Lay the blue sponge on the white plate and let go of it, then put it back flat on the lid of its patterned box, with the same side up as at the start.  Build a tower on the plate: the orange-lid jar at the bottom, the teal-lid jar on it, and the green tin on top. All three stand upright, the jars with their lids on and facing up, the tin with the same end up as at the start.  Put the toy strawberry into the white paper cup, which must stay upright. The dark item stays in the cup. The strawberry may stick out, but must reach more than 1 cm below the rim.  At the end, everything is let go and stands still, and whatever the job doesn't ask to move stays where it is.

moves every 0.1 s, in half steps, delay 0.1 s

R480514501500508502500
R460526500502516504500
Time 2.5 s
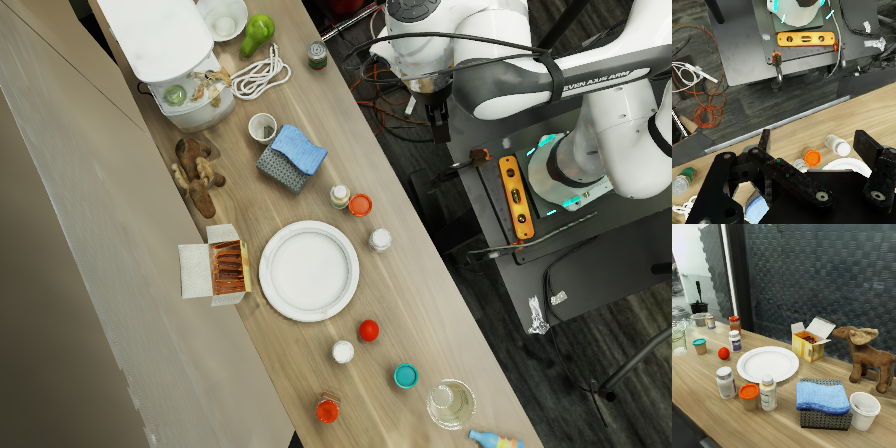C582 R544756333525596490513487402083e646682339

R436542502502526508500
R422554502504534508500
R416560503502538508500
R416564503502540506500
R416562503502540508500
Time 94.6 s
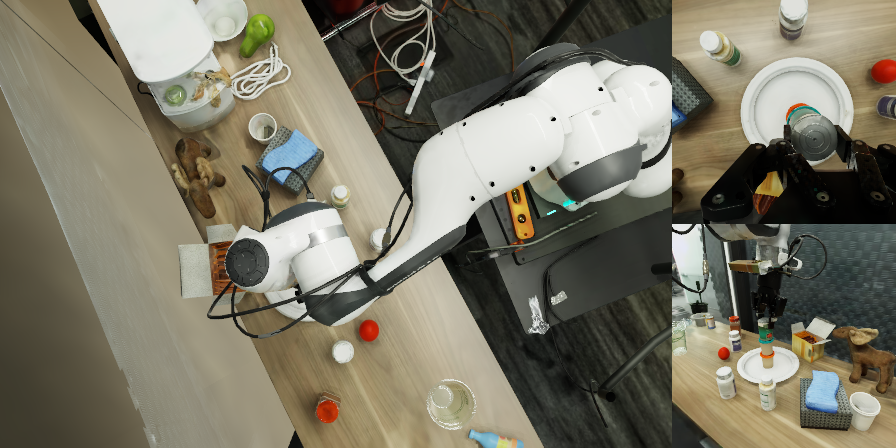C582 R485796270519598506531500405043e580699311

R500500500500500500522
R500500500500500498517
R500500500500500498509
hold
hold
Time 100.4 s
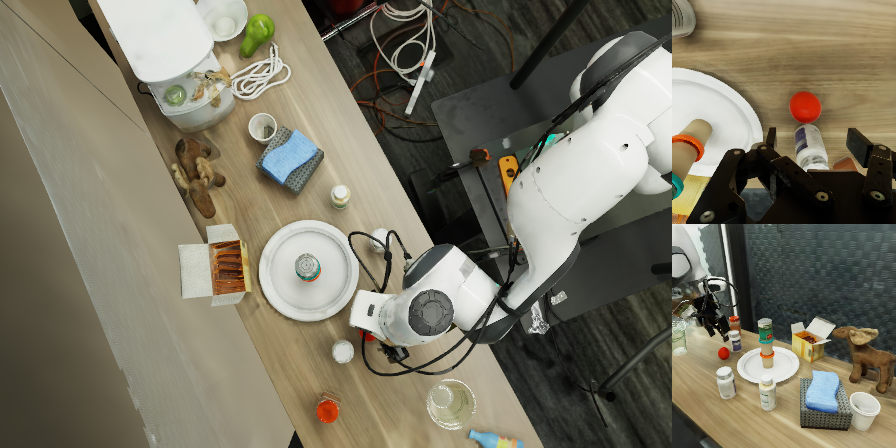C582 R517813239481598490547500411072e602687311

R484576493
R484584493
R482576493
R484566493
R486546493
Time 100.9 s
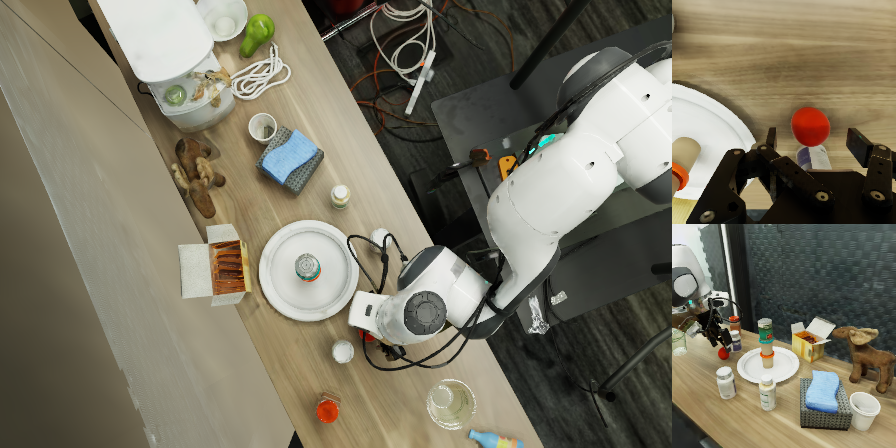C582 R517825239482598491547500412072e596690307

R485528491
R485516489
R485510489
R485508489
R483508491
R483508491
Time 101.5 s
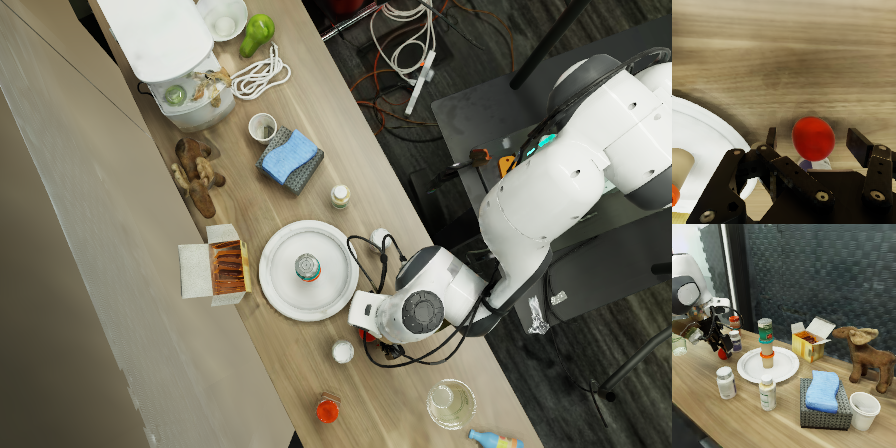C582 R517829239482598490547500411072e593692306

R485508491
R490508493
R494506494
R498502498
R500500500500500500492
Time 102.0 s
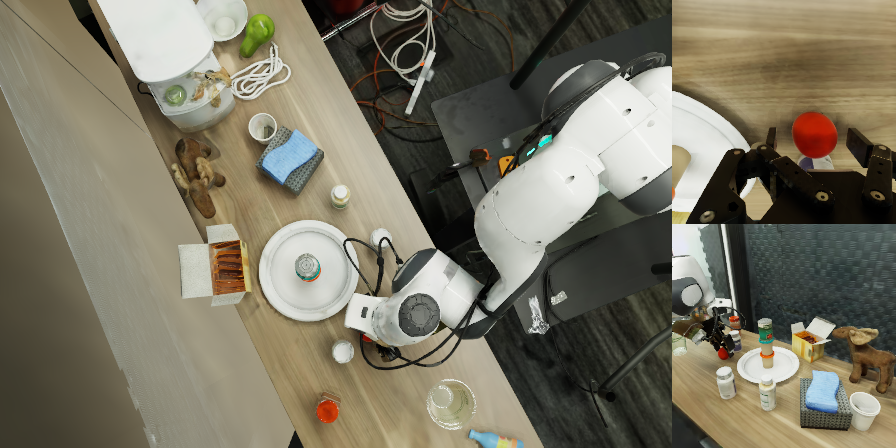C582 R515830238481598490546500411072e592693304

R500498502500500500492
R502498502500500500494
hold
hold
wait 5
R502498502500500500460
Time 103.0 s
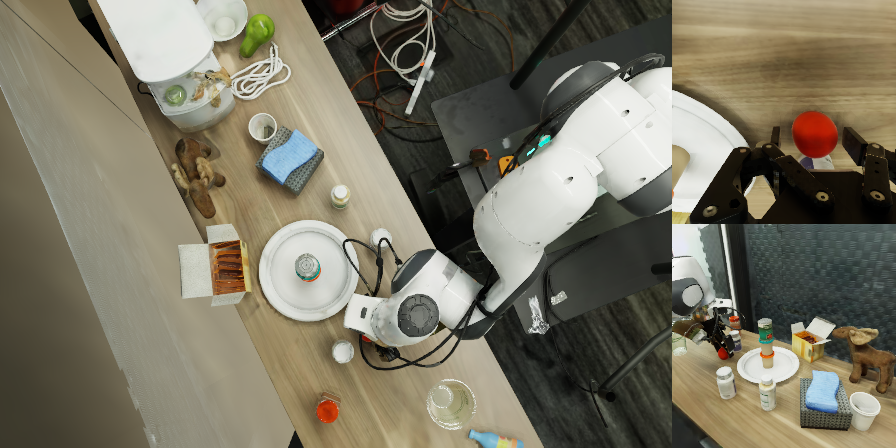C582 R515830238481598490546500411064e592693304

R502498502500500500460
R502498502500500500460
R502498502500500500460
R502498502500500500460
R502498502500500500460
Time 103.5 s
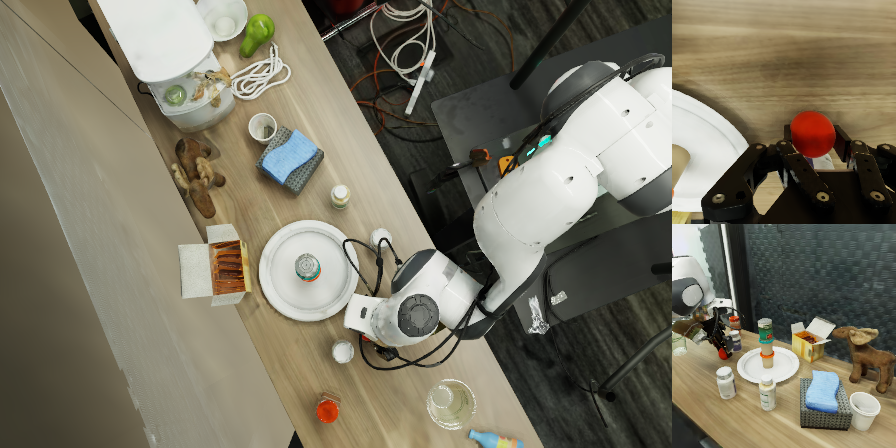C582 R515830238481598490546500411042e592693304

R502498502500500500460
R502498502500500500460
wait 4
R502476502
R500452504
R497412522500514496490
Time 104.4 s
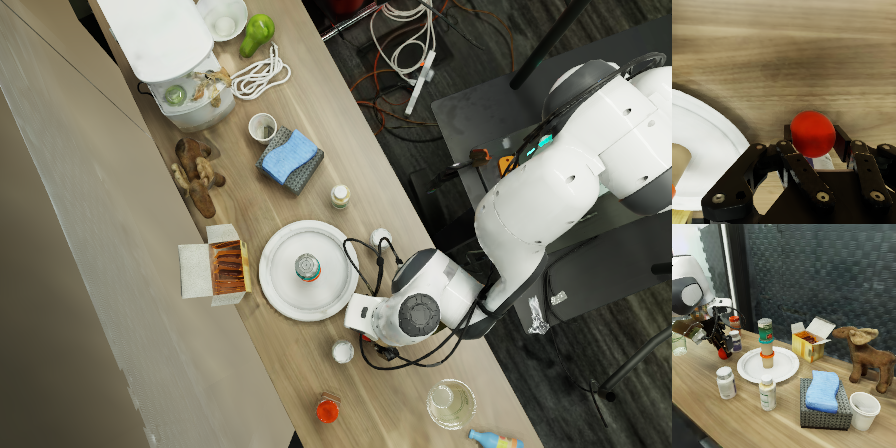C582 R515829238481598490546500411042e593692305

R498382544502528494490
R492376581503540490490
R490382609503546490490
R491416619501542490490
R492448615499538490490
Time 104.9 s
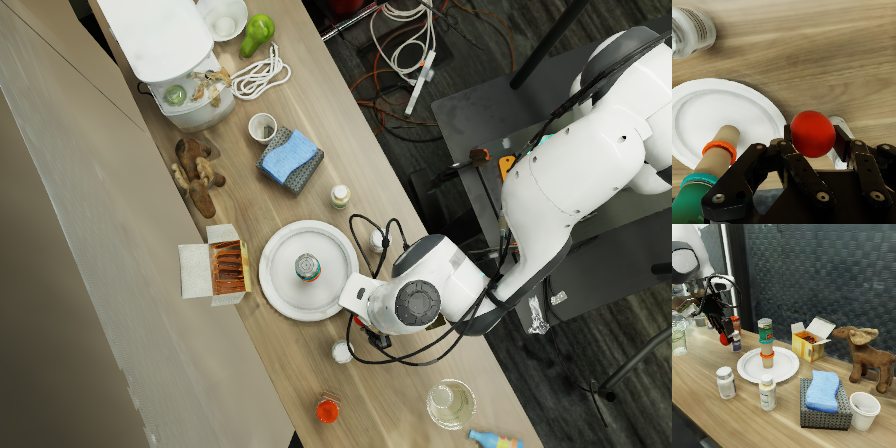C582 R511810249481598495529501404042e603686313

R496472606499534490490
R500488576499526490490
R498492570500524492490
R496494572500526492490
R491494583499528490490
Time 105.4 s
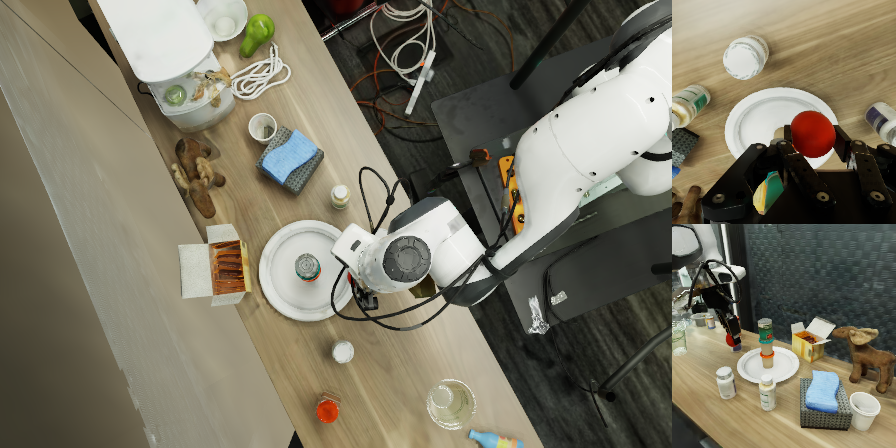C582 R509804267483599499510501401042e609683320

R492494571498524492490
R488492573498524492490
R486492575498526492490
R482492581498528492490
R484492565498524492490
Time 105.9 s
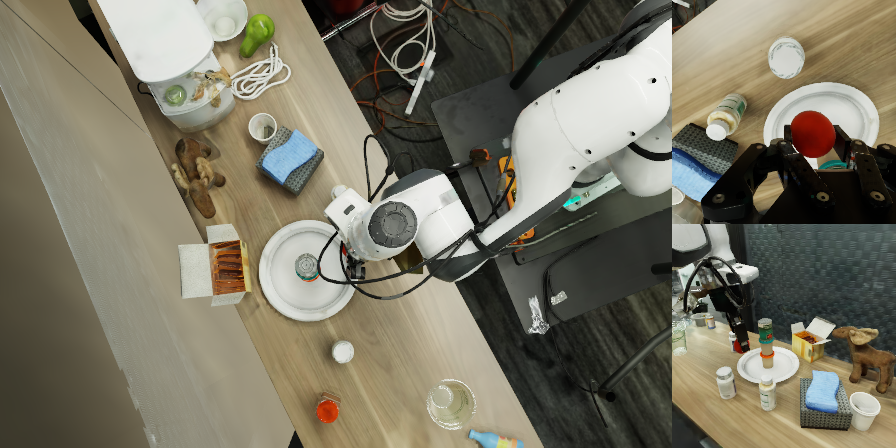C582 R506803282485599502494501400042e611682323

R480492565498524492490
R474492568496526492490
R466490574495528490490
R467490560496524492490
R459490560498524492490
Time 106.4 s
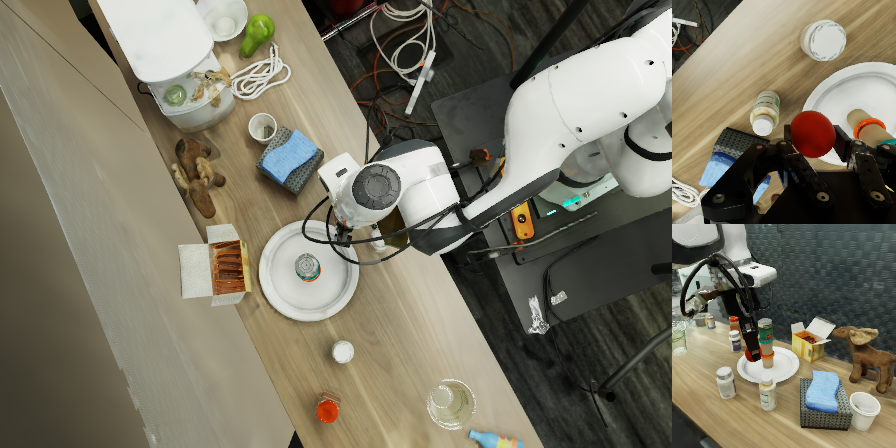C582 R502802297488599503479500402042e610682325

R451492559498524492490
R444494567495528490490
R447500553495524490490
R441502555495524490490
R435504556497524490490
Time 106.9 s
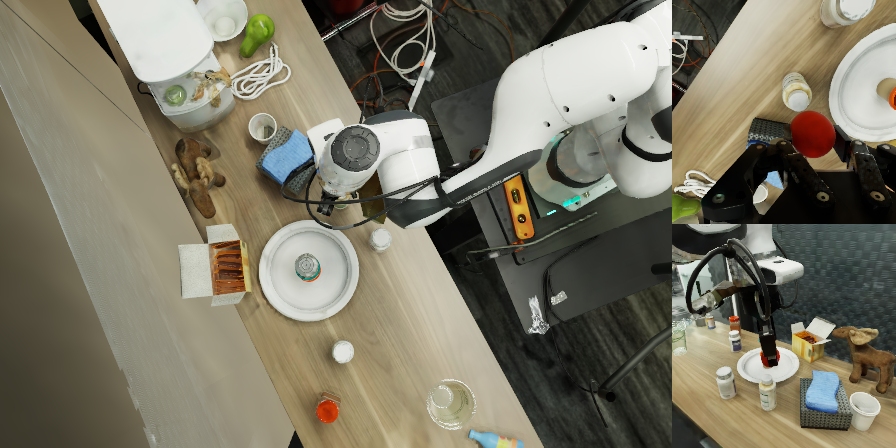C582 R496799311490599503464499407042e608683327

R427502560497528490490
R435504550498524492490
R431504550496524492490
R427506550496526492490
R421504556493528490490
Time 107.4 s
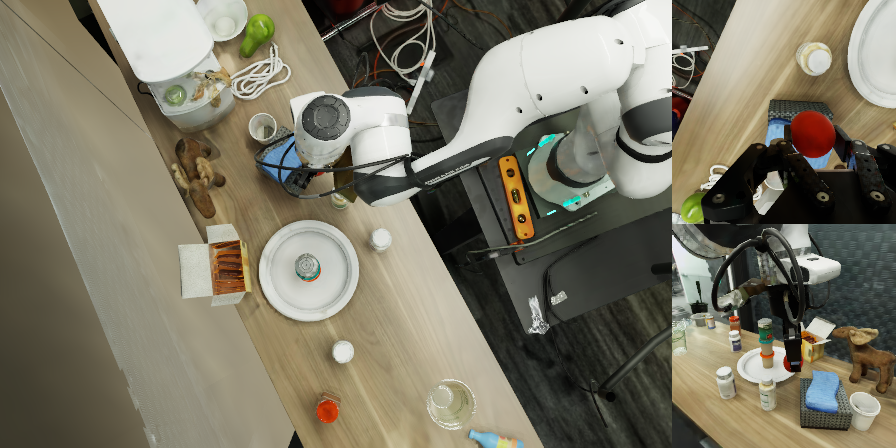C582 R487798322492600504450500414042e601685327

R428506546495522490490
R425510548495522490490
R423512548496524492490
R415514555494528492490
R426514544494522492490
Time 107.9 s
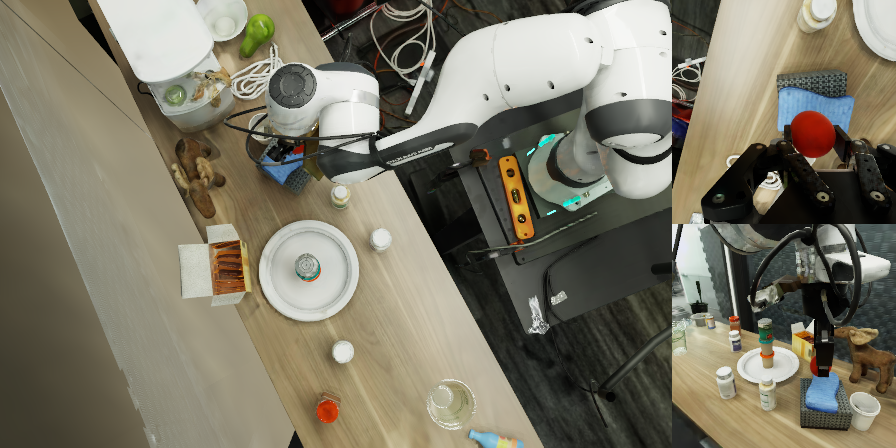C582 R478797334495600504437500423042e593688327

R426524546494522492490
R428530540494522492490
R432532538494522492490
R436532534494520492490
R443530527496516494490
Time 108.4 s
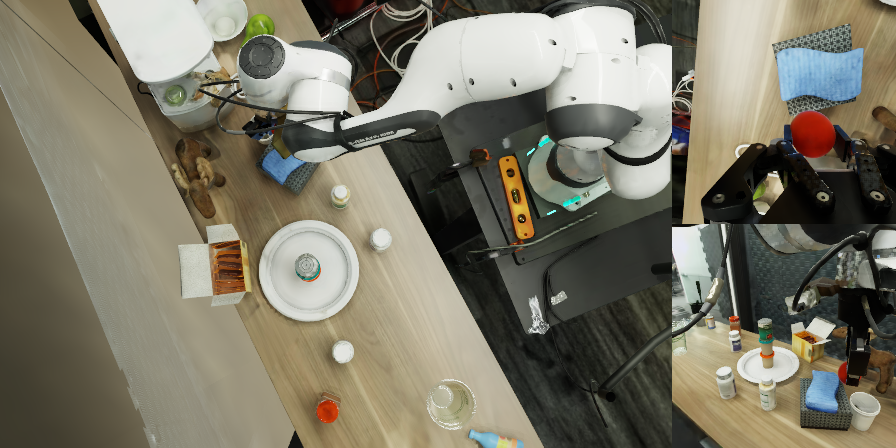C582 R468799344497600502426499433042e583694328

R453532517496510494490
R462534506496506494490
R470534500494504494490
R474532497494504494490
R476532497494504496490
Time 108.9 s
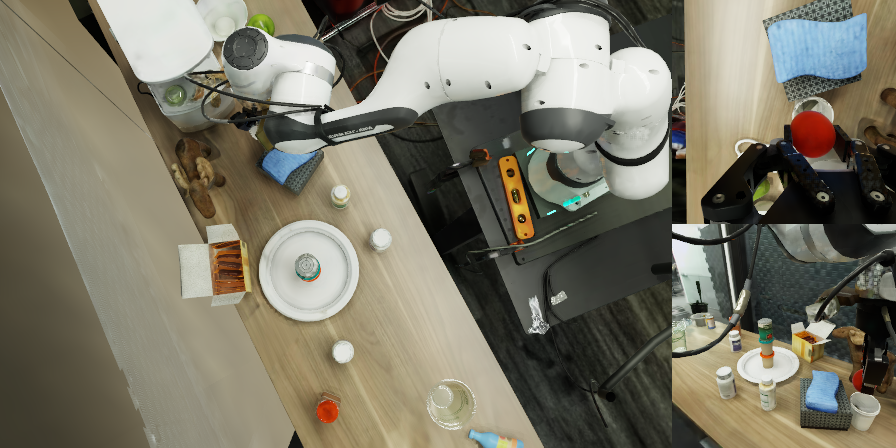C582 R463803348498600502422500437042e577698329

R478530499496504496490
R478530499496502496490
R480526497
R480522495
R482518493
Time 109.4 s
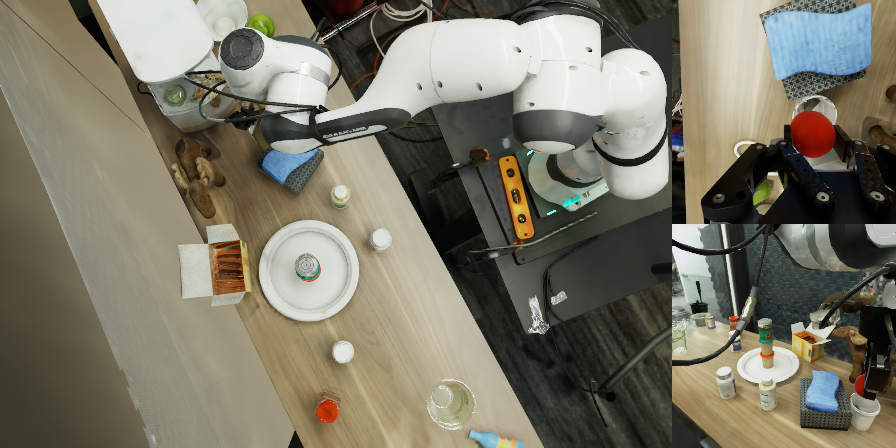C582 R462806349499600502421501438042e575700329

R482516493
R482514493
R484516493
R486514495
R490512497
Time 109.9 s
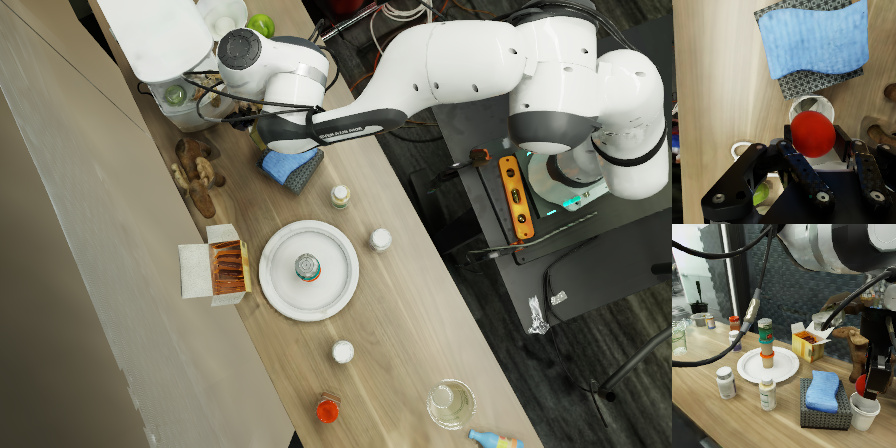C582 R461807349499600501421500439042e574701329

R494506498
hold
R502496498
R504496498
R504496498
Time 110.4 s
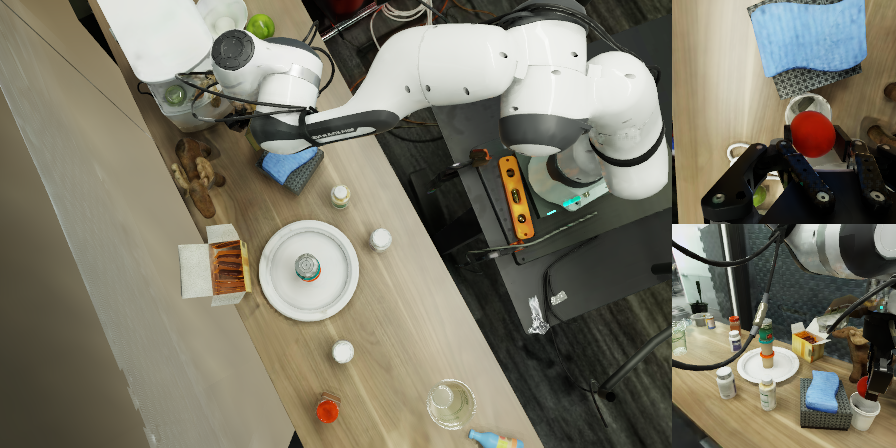C582 R459808349500600501421500439042e572703329

R506498498
R506498498
R506498498
R506498500
R506498500
R506498500
R504510498
R502524496
R500534496
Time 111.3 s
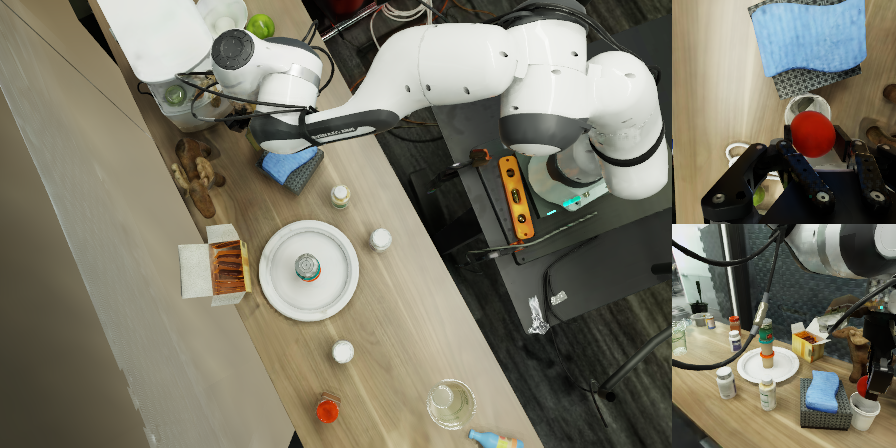C582 R460808348500600500421500438042e571703329

R498540498
R492538502
R490536505
R488530505
R486526505
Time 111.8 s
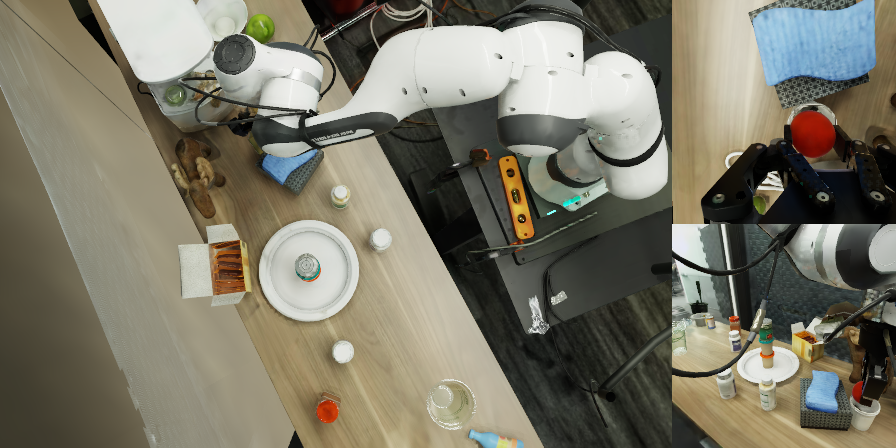C582 R461812348502600500421501438042e571704329

R486522503
R486520503
R486518503
R488518505
R488518505
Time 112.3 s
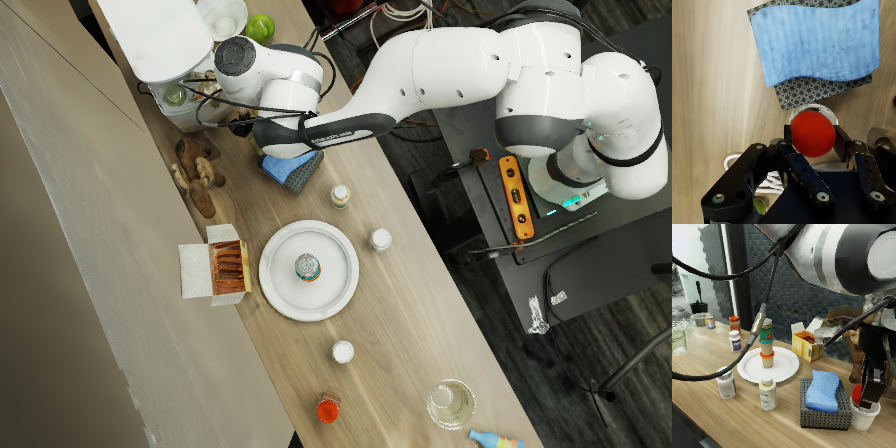C582 R461814347502600500421501438042e570705329

R488518505
R488518505500500504525
R486516503500500504525
R490514503500500504525
R492510502502500502519
R496504500502500502511
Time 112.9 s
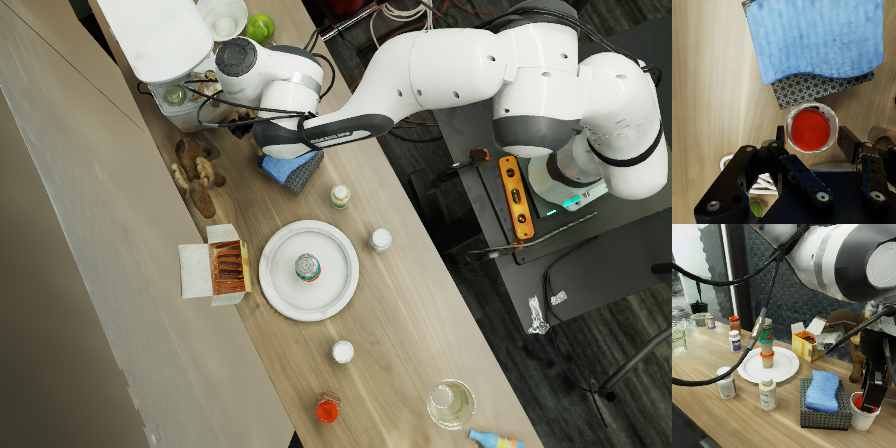C582 R460816348500600500421500439060e569705329

hold
hold
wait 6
R502478500
R502462502
R502428502500502500509
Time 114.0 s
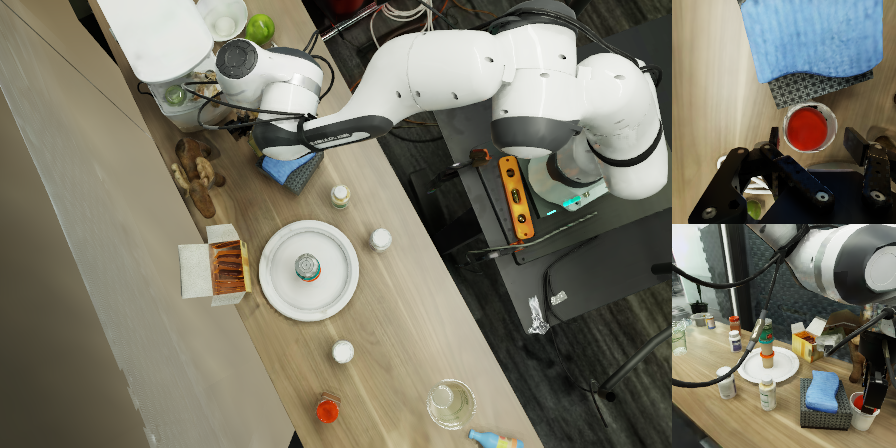C582 R459816348499600500421499438067e570705329

R504402504500502498509
R508400504502502496514
R508408506502502496507
R508440506502502494506
R508470506502502494500
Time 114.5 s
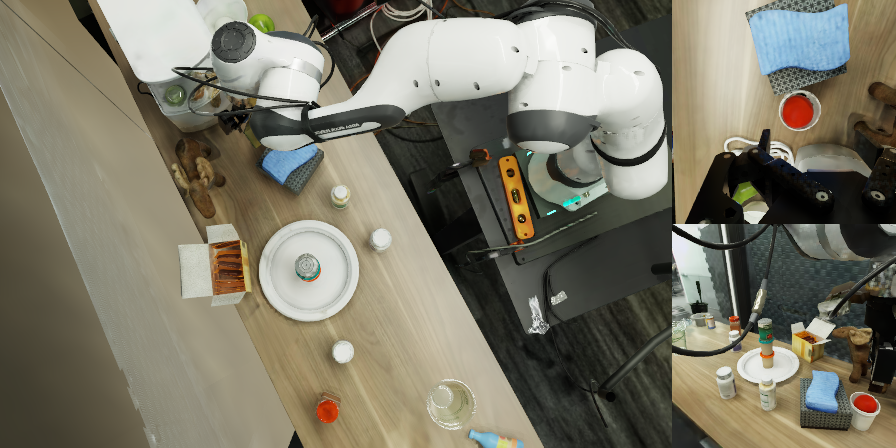C582 R458801347497600499422497438083e574701329

R506492506504502494500
R506500508504502494500
R504500506504502494500
R504500506504502494500
R502500506
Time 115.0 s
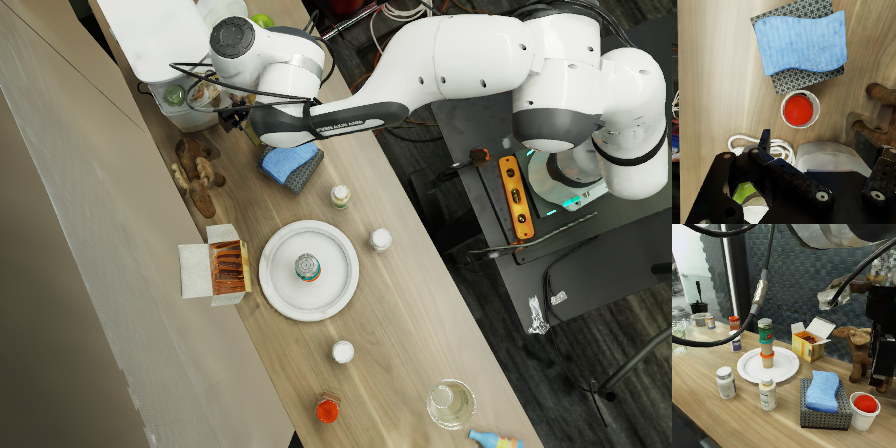C582 R459799347498600499422498438083e575700330

R496500504
R494500502
R494502502
R496502500
hold
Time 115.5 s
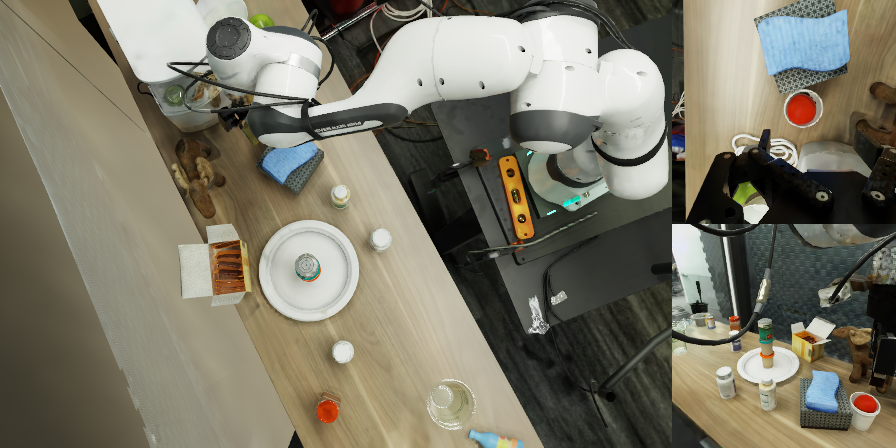C582 R460798348500600500421500438083e574701329

hold
hold
hold
hold
hold
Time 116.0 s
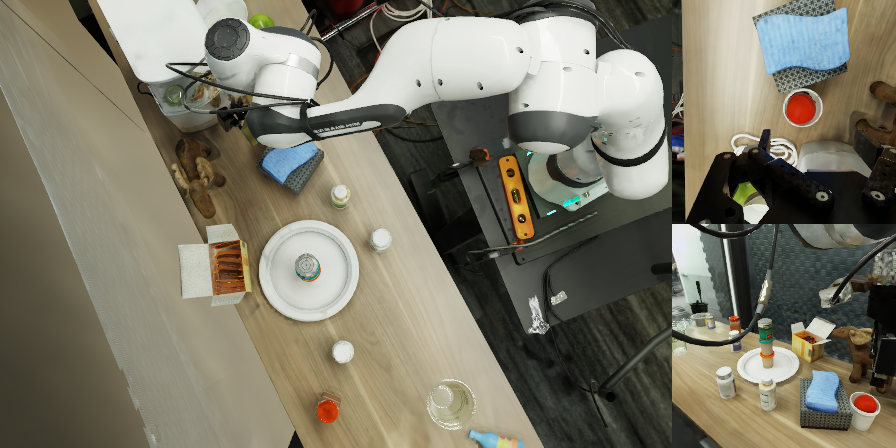C582 R459799348500600500421500439083e574701329

hold
hold
hold
hold
hold
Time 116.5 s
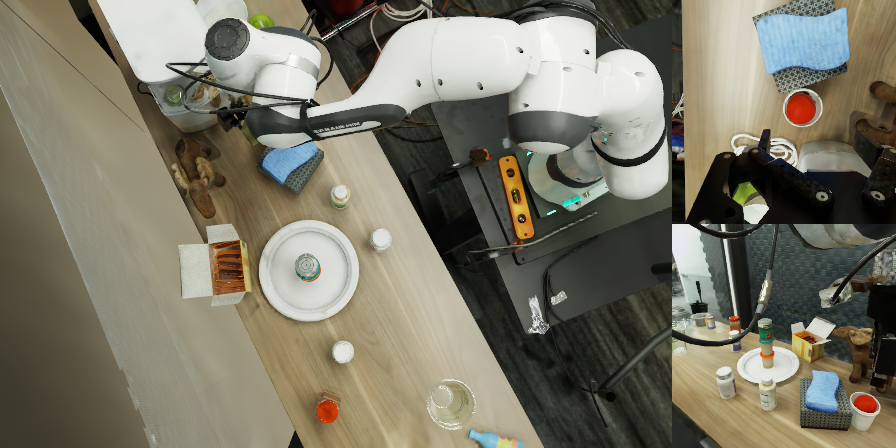C582 R459799348500600500421500439083e574701329

hold
hold
hold
hold
hold
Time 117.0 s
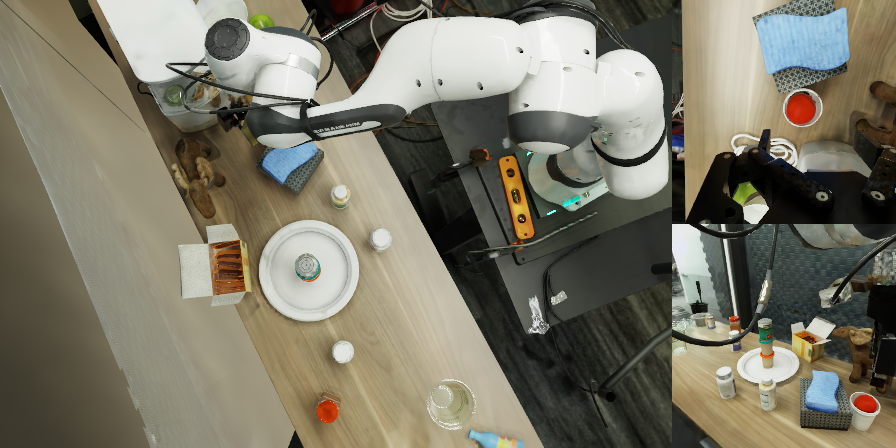C582 R459799348500600500421500439083e574701329

done
